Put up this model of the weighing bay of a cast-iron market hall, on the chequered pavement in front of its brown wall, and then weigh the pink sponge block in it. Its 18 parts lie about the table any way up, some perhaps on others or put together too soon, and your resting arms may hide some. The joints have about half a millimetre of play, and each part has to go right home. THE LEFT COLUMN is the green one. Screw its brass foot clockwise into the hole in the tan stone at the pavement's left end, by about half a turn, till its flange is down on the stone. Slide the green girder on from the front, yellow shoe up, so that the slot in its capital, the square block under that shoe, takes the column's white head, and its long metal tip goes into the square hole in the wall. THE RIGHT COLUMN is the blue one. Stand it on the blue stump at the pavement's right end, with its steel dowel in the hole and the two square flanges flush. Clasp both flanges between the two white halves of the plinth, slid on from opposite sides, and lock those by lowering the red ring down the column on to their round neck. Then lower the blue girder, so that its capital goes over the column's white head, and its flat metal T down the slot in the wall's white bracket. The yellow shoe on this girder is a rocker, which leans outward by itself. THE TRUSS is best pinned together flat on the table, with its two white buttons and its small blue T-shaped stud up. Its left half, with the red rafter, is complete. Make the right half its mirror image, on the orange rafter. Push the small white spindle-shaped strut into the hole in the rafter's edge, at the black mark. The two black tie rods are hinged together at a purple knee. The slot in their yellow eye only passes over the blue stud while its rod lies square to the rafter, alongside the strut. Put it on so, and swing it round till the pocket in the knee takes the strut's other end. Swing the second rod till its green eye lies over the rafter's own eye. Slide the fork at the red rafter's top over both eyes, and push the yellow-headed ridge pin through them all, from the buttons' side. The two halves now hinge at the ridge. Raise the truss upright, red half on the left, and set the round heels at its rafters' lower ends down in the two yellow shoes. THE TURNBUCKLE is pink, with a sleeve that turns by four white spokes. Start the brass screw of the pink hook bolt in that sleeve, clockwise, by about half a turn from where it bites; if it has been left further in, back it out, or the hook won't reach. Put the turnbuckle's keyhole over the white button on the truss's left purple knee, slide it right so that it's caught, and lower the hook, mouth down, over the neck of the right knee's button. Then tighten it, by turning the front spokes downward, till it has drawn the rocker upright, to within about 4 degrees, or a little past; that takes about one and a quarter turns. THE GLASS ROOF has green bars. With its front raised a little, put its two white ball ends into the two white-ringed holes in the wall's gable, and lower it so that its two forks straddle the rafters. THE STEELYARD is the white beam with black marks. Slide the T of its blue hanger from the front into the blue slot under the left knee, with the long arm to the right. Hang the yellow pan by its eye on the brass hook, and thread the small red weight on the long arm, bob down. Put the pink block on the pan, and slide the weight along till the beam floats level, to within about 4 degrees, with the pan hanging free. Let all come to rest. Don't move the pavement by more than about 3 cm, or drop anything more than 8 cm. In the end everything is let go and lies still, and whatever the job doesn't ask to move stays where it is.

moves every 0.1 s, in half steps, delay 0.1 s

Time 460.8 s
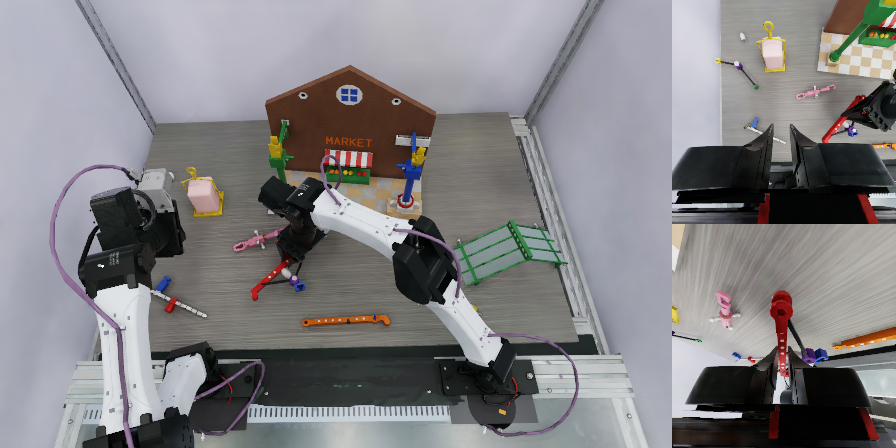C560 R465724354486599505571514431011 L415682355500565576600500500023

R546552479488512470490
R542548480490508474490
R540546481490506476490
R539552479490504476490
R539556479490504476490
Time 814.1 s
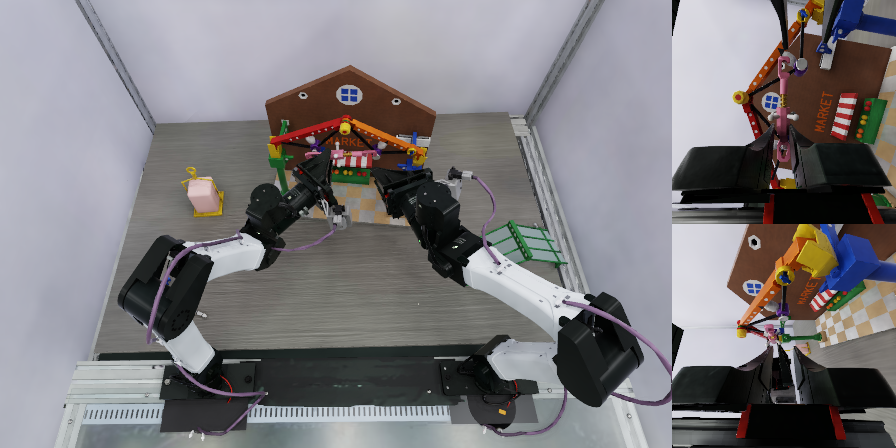C560 R516675384472518594518598487030 L494673397575485565519598501020

L497506503
L497506503
L497508503
L497508503
L495508504
L495508504
L497508503
L497508503
L497508503
L497508503
L496508506
L498506507
L497504505
L497502505
L497506505
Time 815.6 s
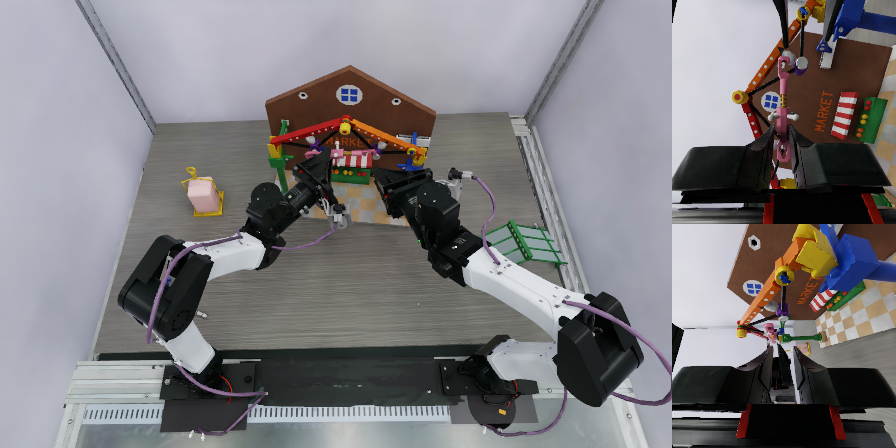C560 R516675384472518595518598487030 L494674397574485565519598501020

L497506503
L497504503
L497504503
L497504503
L497504503
L499504503
L499504503
L499504503
L499504503
L499504503
L499504503
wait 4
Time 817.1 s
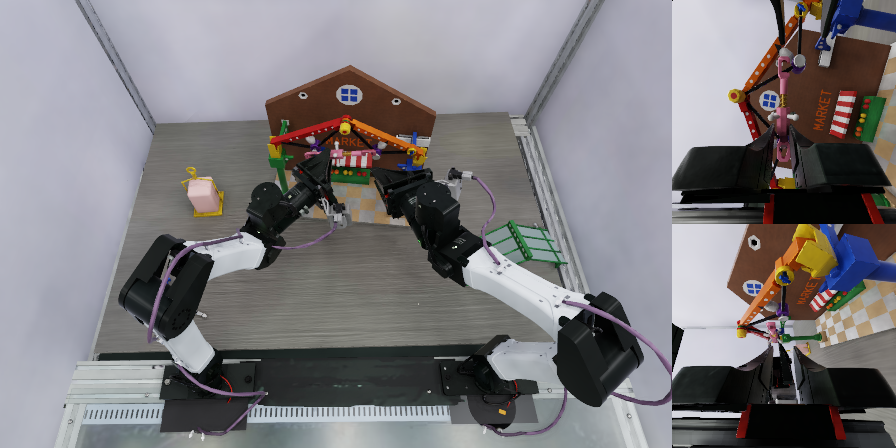C560 R516675384472518595518598487030 L494674398574486566518598500020

L500498500
L501498502
hold
L501498504
hold
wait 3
